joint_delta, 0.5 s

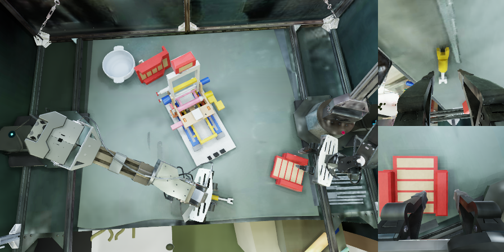R joints 73 -22 63 -24 55 -69, -126 -353 50, 14 29 -94, 93 -38 2, 39. L joints -25 34 -8 7 42 165, -230 -55 33, -9 -37 -92, 97 -25 0, 34. Camera -204 20 861, 26 -1 -97, -6 -100 -1

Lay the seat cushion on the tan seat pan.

R485521522478453520501 L497517486501492506501
